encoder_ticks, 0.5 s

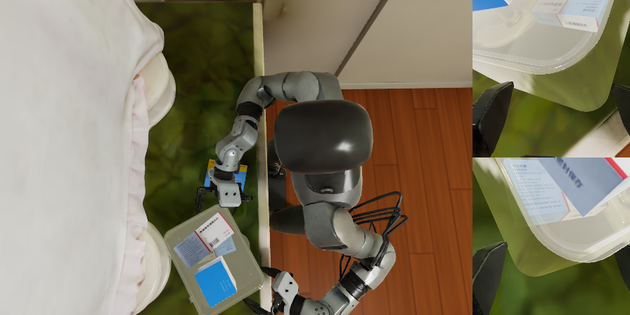R joints -53 -22 52 -25 4 49 34, 226 105 85, 18 79 -59, 94 3 34, 82. L joints 36 18 48 -14 -13 -25 -65, 122 280 75, 82 -33 -46, -53 -73 -43, 82. Camera 172 153 945, 1 -22 -98, -100 -2 0
1441,1798,2636,1760,2090,2607,2437,82,2456,2258,2597,1885,1904,1762,1308,82

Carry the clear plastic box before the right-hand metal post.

1459,1755,2558,1631,2154,2610,2493,82,2483,2279,2590,1735,1837,1801,1284,82
